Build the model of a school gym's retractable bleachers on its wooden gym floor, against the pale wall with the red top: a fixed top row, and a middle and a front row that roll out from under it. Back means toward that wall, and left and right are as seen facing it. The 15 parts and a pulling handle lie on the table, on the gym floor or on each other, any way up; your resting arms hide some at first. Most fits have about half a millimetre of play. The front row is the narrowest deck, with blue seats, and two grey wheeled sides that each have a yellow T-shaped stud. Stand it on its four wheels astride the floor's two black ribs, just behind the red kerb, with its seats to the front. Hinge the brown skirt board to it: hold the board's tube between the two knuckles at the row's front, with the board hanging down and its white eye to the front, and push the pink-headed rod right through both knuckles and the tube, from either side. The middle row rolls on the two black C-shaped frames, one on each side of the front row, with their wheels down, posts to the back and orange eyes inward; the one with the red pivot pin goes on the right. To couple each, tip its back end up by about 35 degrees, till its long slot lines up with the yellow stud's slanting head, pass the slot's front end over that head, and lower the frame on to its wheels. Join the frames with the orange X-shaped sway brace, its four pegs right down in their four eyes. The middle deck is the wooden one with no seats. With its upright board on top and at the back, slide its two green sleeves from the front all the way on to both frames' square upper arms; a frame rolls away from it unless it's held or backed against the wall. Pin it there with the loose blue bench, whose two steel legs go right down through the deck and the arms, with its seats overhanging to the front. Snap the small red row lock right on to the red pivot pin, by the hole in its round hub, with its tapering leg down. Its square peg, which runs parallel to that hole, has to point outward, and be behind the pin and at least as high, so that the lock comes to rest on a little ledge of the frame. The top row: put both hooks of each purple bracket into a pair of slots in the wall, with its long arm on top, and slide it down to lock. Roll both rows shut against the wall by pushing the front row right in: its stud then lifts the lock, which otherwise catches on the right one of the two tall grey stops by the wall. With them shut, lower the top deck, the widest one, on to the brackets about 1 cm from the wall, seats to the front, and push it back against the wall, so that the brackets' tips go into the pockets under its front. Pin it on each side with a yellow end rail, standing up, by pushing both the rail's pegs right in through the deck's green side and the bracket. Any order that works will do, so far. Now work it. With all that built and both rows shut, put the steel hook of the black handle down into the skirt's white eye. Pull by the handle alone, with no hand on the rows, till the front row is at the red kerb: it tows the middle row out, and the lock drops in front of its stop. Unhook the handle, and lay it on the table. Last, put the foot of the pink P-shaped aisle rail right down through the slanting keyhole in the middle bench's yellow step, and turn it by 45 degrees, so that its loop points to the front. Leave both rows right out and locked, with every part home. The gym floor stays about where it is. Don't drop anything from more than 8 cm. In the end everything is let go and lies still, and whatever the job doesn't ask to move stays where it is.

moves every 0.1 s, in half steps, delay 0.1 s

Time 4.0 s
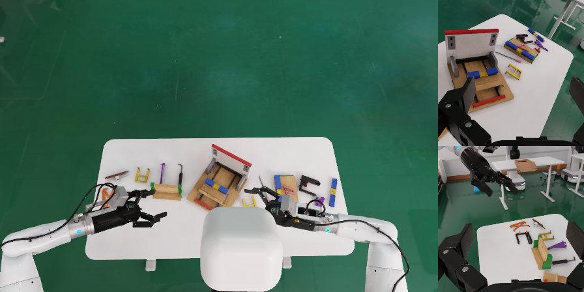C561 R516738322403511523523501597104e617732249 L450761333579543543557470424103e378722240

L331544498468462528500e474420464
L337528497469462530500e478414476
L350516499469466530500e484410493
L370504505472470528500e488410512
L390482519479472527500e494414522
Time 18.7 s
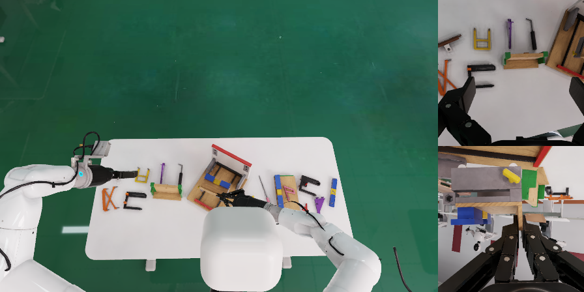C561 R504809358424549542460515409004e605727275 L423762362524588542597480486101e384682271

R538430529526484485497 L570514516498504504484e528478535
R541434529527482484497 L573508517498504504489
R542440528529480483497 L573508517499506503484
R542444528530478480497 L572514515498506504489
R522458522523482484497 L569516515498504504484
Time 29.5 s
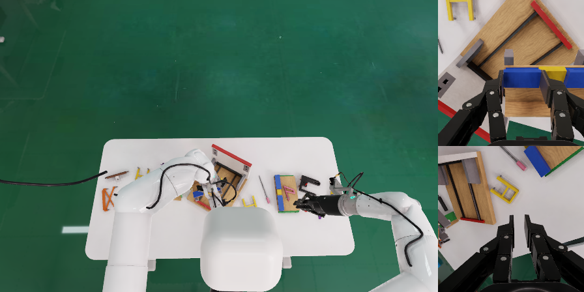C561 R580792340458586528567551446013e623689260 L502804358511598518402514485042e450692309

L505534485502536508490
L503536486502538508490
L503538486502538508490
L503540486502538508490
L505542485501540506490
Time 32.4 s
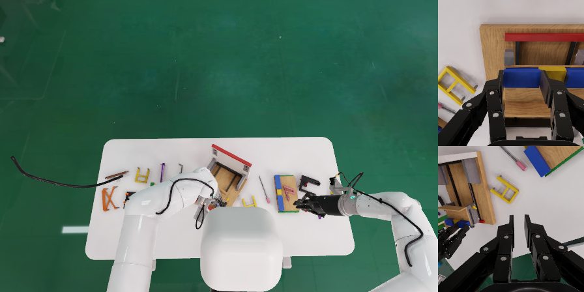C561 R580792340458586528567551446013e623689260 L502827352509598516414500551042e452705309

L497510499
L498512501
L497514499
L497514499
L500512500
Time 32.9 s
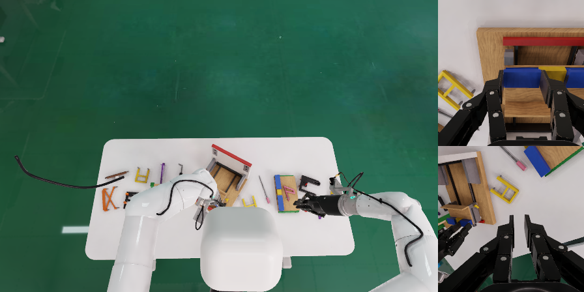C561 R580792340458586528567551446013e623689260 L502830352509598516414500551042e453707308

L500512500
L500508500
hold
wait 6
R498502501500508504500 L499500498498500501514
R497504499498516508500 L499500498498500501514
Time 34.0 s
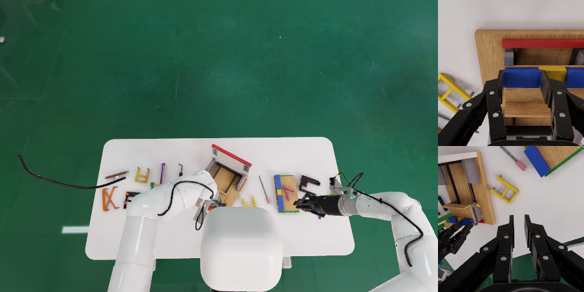C561 R579792340457586529566551445013e623690259 L502831352509598516414500552043e453708308

R497512499493526516500 L499498498500498500512
R495518503492532519500 L500496500
R496526505491534520500 L495486503
R495528503488532519500 L497476502
R495532503487534517500 L498466497
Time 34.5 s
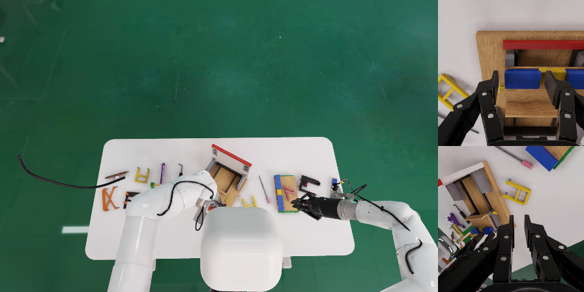C561 R577795342453581535540555427013e625693256 L502829352509598515414500551055e452706308

R492532507487534517500 L497458495
R490534506487532517505 L483446499500514507500
R488536507487532517505 L473438502501526513500
R485538506486532515506 L461446509503530517500
R485538506484532516500 L451460511503534517500
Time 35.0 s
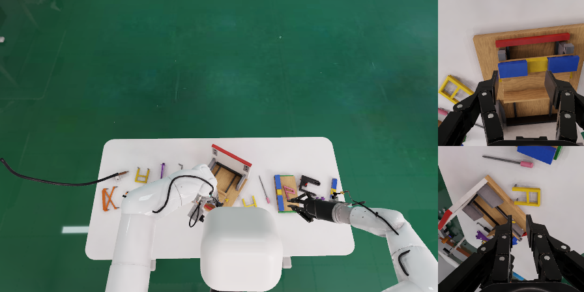C561 R575803345452578540507549413018e625697256 L496817351503599515424493565055e451699309

R485536509486532515500 L439472515503532517500
R487538510485532514500 L431478518503532517500
R485538509484532512505 L430486519504532519495
R484536512484532512505 L428490520504530519495
R480534514484530512500 L430494519501530518493
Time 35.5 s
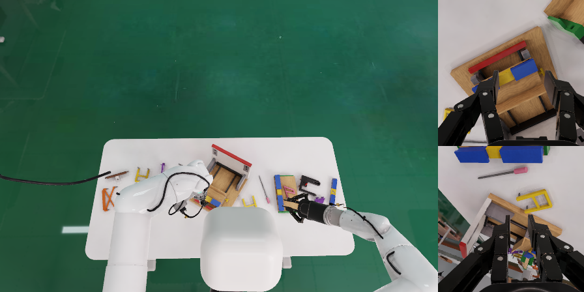C561 R573812348455578543474535410024e624699258 L480813355493598518450481585051e448694309

R484534516484532512500 L428496520502528515495
R481534516486530511500 L427498518502526515493
R480534514485530509500 L427498518502528515495
R480534514484532508500e472480551 L430500519502528515494
R479528520485532506500e463470564 L429502517504528514500
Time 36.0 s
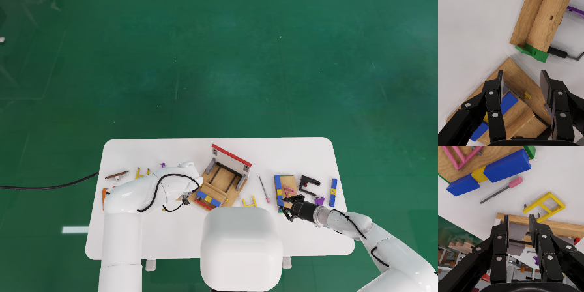C561 R571823350462582543444517419025e619699267 L462813359484596522479475594042e440693309

R480520528487532505500 L429504517504528514493
R477520528489532504500 L428504515502528515495
R477524521486532504500 L429506517502526515493
R479526515485532502500 L429508514502526515495
R479522515486532499500 L430510512502526515493
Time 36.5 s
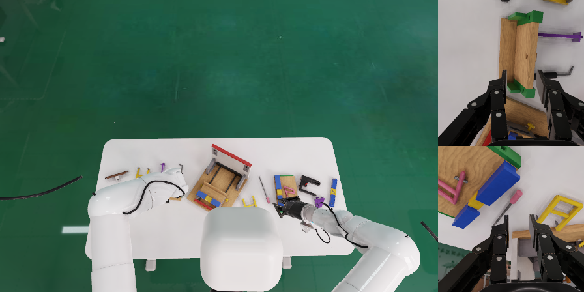C561 R569830355472586543421505439025e607693282 L444815364477593530509472595033e431693307

R477522512486532499500 L429512510502528515495
R478516511487528498500 L429512510499528514500
R482514509489526497500 L429512510497526514500
R485508506491520496500 L430512512497524514500
R488506503493516497500 L430514512497524514500
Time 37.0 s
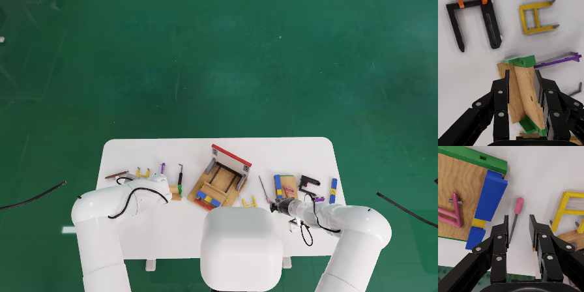C561 R567835356485591538407500462025e593690293 L427817367473590535538476589028e421694304

R491500505498508497500 L429516510497526514500
R496500500 L429518510498526513500
L428520508497526511500
L430520507497528511500
L429520510500528512500
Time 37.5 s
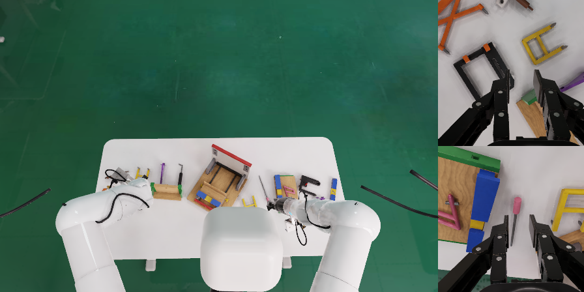C561 R565835357487592538406501465025e588689296 L408822372473587541566486574028e410696298

L430522507500530512500
L431526506502532511500
Re511504496 L431528509506530510500
Re513504495 L435530508510530513500
R499500498499506503500 L443532506513528513500
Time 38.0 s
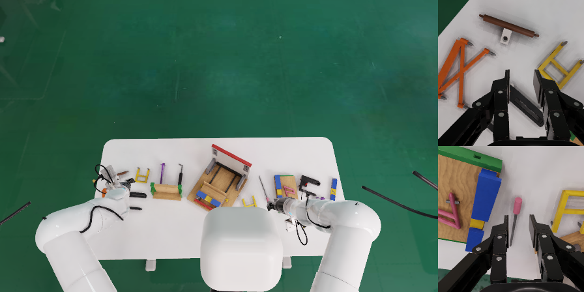C561 R565835357487592538407502464025e588689296 L394826377476582553585491552028e400700291

L466526494507516508500
L473528493500512507500
L480524510502514508500
L477524509502514508500
L482524501500512504500
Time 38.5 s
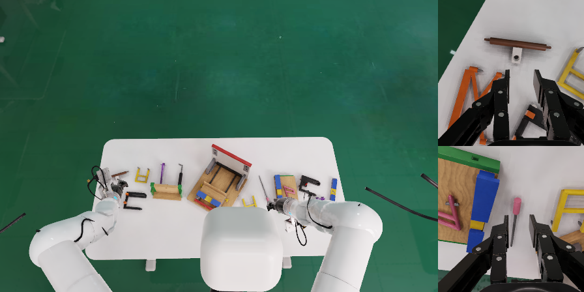C561 R565835356488592538406501466025e589689295 L387832379479577560592496539028e395707286

L487516501500508504500
L493512504499506503500
L499514505499504503500
L501512509501504502500
L504514507500506500500
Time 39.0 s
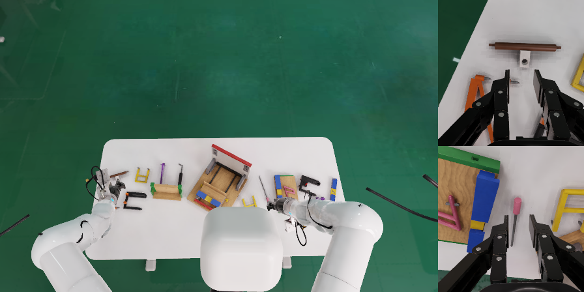C561 R565835356488592538406501466025e590689295 L384835380479576561594499533028e395711285

L500514507499506503500
L501510506
L508506502
L506502499e496504493
L503502498e494504494
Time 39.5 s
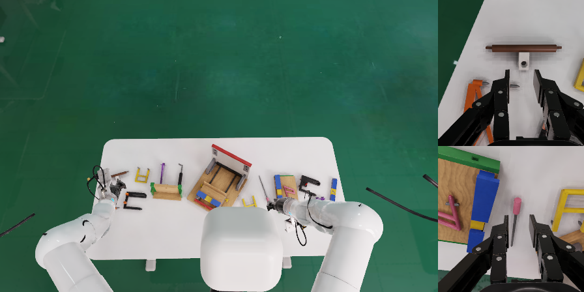C561 R565835356488592538406501466025e590689295 L384837382480576562596501530028e396713285

L500502496
hold
L504498502
hold
hold
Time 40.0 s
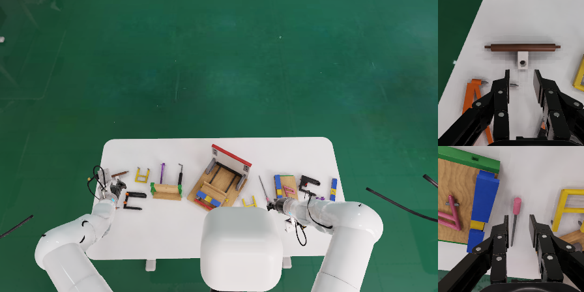C561 R565835356488592538406501466025e589690295 L384837381480576562595500531028e396713285

hold
hold
R498526508 L494520513501500497500
R494552517498498501500 L488540526
R489554513 L494544525
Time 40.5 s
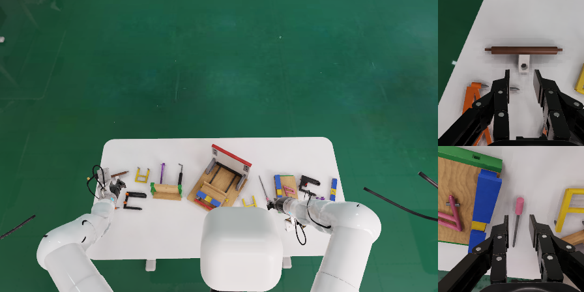C561 R567841359488592538406501467025e586693297 L381841385480576562595500531028e399717286

R478542511e457538518 L508538521
R480528510 L509526515
R492524502 L507518512
R491516505 L505514509
R493514504 L504516507
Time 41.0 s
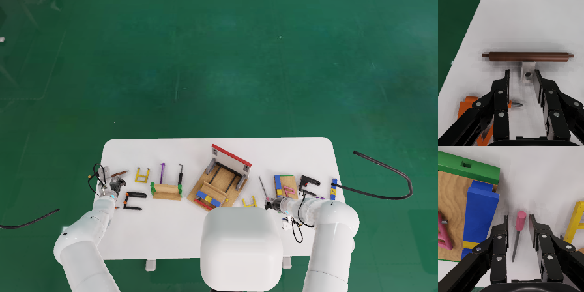C561 R565847361487592537406501466025e580699300 L380845389480576562595499531028e404722289

R493508504 L507516500
R494506501 L511516496
R497502502500500500475 L514516492496502498471
R498502501500500500475e486500504 L513516490496504498471
R500502500500500500486 L506514487497502499483
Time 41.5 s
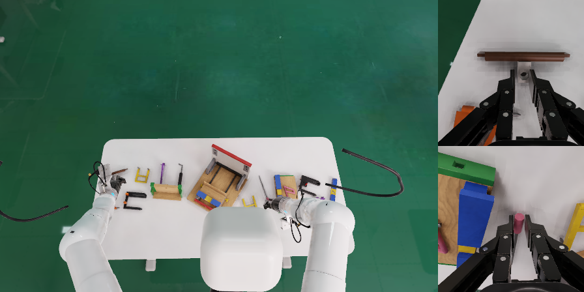C561 R564848361487592537406500465010e578701300 L381847389482576562595499530000e406723290

R500500500500500500490 L500504496
R500500500500498500490
R500502500500500500491
R500490500 L501488502
R500478500 L500476500
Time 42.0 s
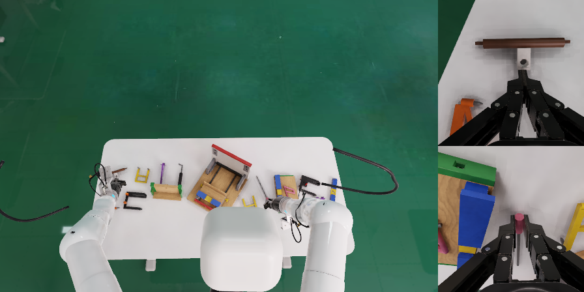C561 R564848361487592537406500466010e577699301 L382847388482577561595499530000e406722290

R498458504 L495456503
R503444510 L490446503
R506460510 L491460508
R502480511 L492480507
R500496504 L498496501
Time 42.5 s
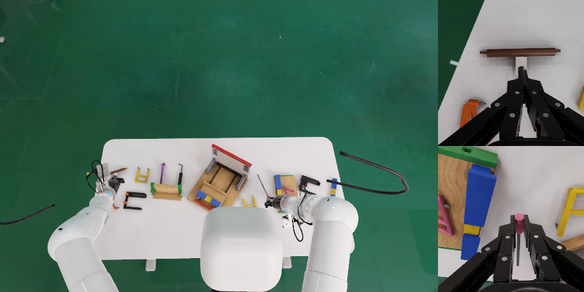C561 R564840361487592537406500465010e577693301 L381839389481577562595499530000e402715290

R502498503
R500496504
R499496503
hold
hold
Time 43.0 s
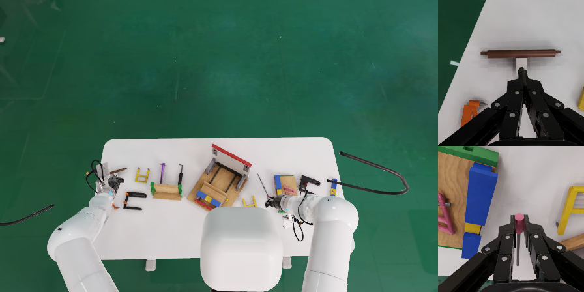C561 R564840361487592537406500466010e577693301 L381839389481577562595499530000e402715290

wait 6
L500500500500500500537
L500500500500500500537
L500500500500500500528
L500500500500500500509
hold
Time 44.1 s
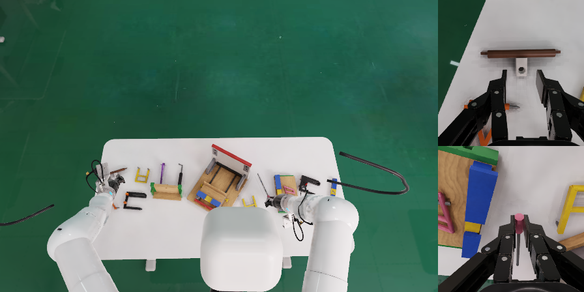C561 R564840361487592537406500466010e577692301 L381839389481577562595499530036e401715289

hold
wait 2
L504496491
L508494481
L502494487
L497494488
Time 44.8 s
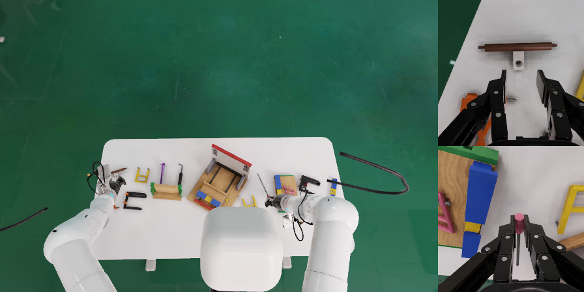C561 R564840361487592537406500466010e577692301 L382839386482577561595499530036e400714288

L502494487
L502496485
L499496487
L501496486
L502496485501500502500
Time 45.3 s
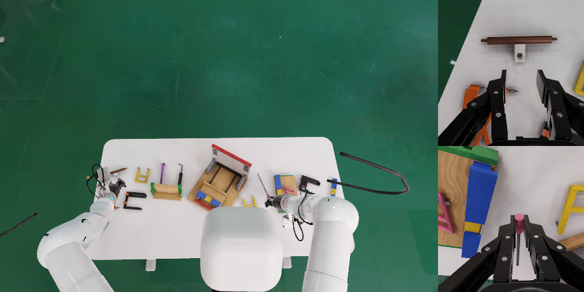C561 R564840361487592537406500466010e577692301 L384838383482577562595499530036e397714285

L502496487
L499500491
L496500498
hold
hold
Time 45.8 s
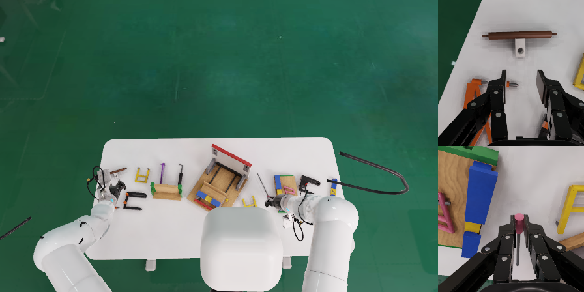C561 R564840361487592537406500466010e577692301 L384837381481576562595500530036e397714285

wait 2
L495514519498496501492
L490526538498494504492
L505528551498496504495
L514530547498498504500
L515522537
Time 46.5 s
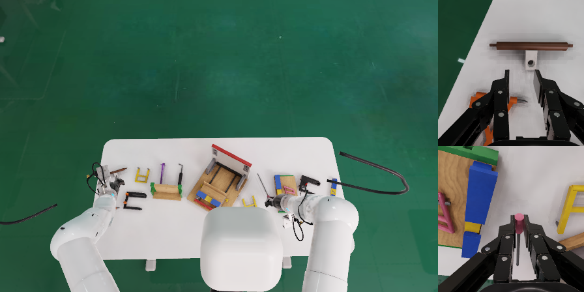C561 R564840361487592537406500466010e577692301 L379843389475576559593503536029e407718292

L518520526
L509518515e546518519
L507514512e542516517
L515512514498506501500
L515516510
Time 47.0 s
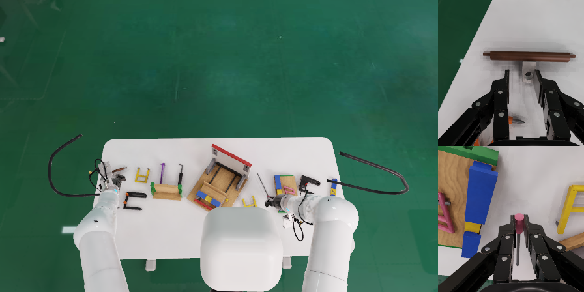C561 R564840361487592537406500466010e577692301 L378845393475576559593503536029e417722297

L515514505
L512508504
L508504502500502500471
L505502501500500500471
L501500497500500500483
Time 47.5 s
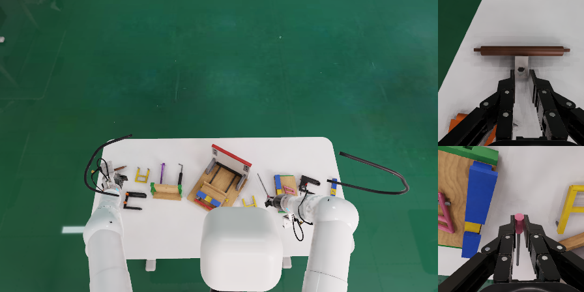C561 R564840361487592537406500466010e577692301 L380847393476577559594503535014e421725298

L502500499498500501486
L499500498500500500486
L507500503500502500486
L495488499
L495476499
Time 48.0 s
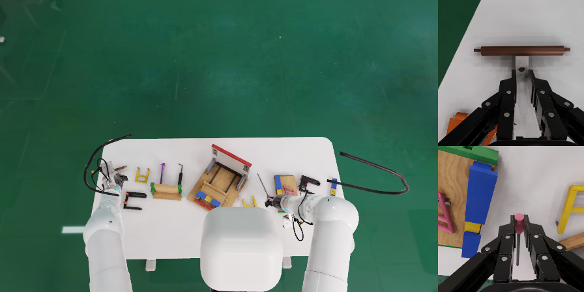C561 R564840361487592537406500466010e577692301 L381847393476577559594503534014e419722298

L499456505
L490442506
L489456509
L491478508
L498496504
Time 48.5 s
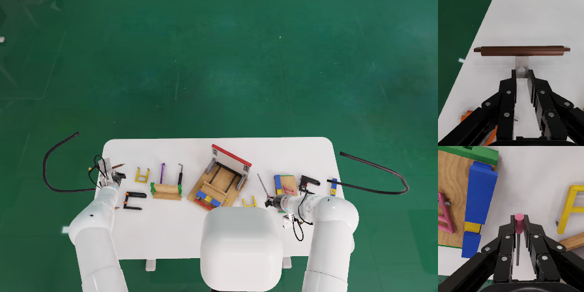C561 R564840361487592537406500466010e577692301 L380839393476577559594503535014e415715299

hold
hold
L503500501
L503500501
hold
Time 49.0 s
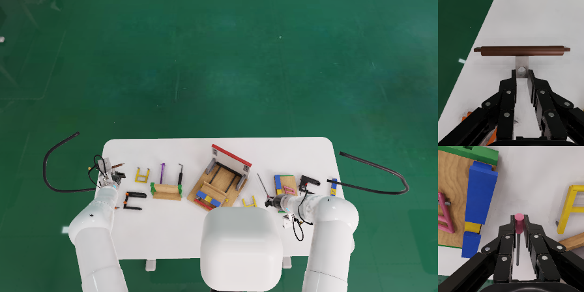C561 R564840361487592537406500466010e577692301 L380839393476577559594503535014e415714299

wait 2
L501490497501496497490
L502482496503490493490
L504466495503482489490
L507456489502478485490
L522446489501478483490
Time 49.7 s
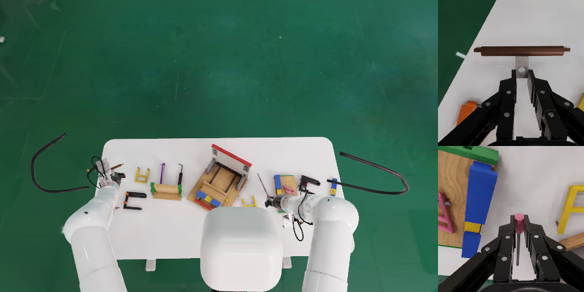C561 R564840361487592537406500466011e577692301 L382835391475578557589496545014e413707299

L529448485501478483490
L531454486501478483490
L535464484503478482490
L530470484501476483490
L529478483501478483490e509462504
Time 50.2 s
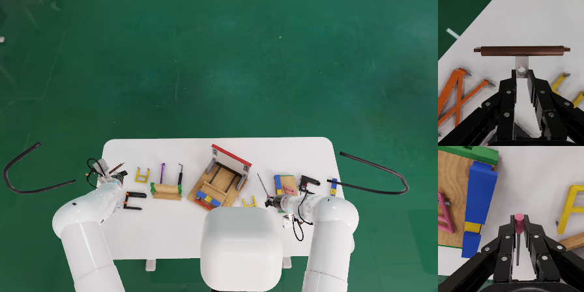C561 R564840361487592537406500466011e577692301 L389827384477582551576483562014e413694300

L532480488501478483490
L536484486500482484490
L538484489501480483490
L534488487501478483490
L534490487500478484490
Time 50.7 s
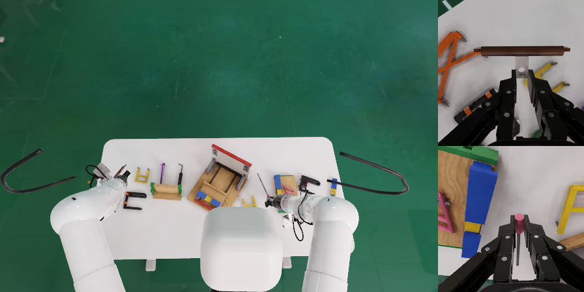C561 R564840361487592537406500466011e577692301 L398823379480586547557471577014e415686301

L536490486500478484490
L536490486500478484490
L533492485500478484490
L533492485500476484490
L535492484500476484490
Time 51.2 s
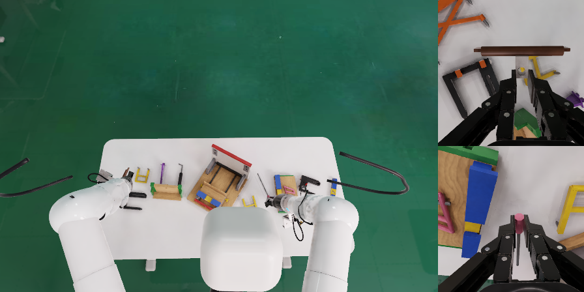C561 R564840361487592537406500466011e577692301 L406822374483589542535465587014e417682301

L535492484500478484490
L532492483499478487490
L532494483499476487490
L535494484498476485490e493496497
L535494484498478485490e492496495
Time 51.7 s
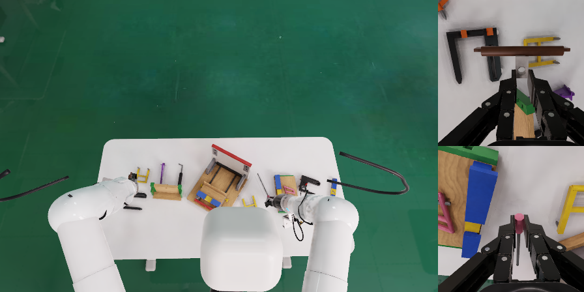C561 R564840361487592537406500466011e577692301 L414821370486591538513464592014e417680300

L528494481498476485490
L530496480496476486490
L534494482499476487490
L532494483499474487490
L535494484497478488490
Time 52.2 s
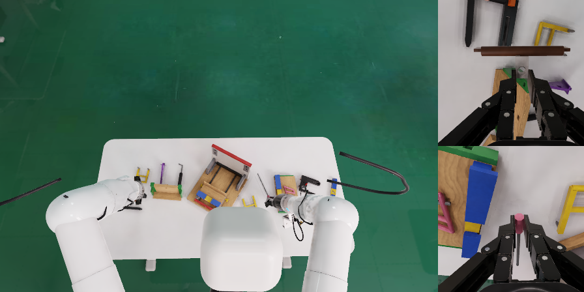C561 R564840361487592537406500466011e577692301 L422820364490594533485466593014e417678300

L535494484496476486490
L535496484496478486490
L533496485497476488490
L533494485497474488490
L538494482497478488490
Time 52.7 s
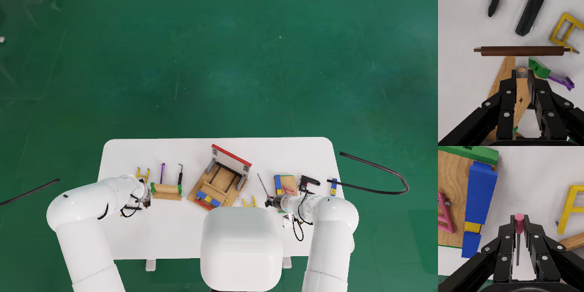C561 R564840361487592537406500466011e577692301 L430820359494596528463472589014e418677300

L536496483497478488490
L536496483496476489490e498502501
L537496485496476489490e498504501
L534500482495476487490
L533500481495476487490
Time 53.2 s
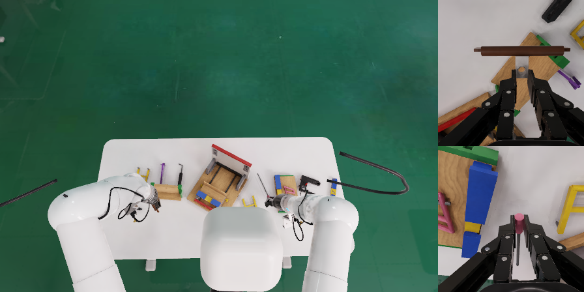C561 R564840361487592537406500466011e577692301 L439819354499597524442480579014e419676300

L534498482496474489490
L535498481494476490490
L539498484494478490490
L537498485496474489490
L538498482494476490490
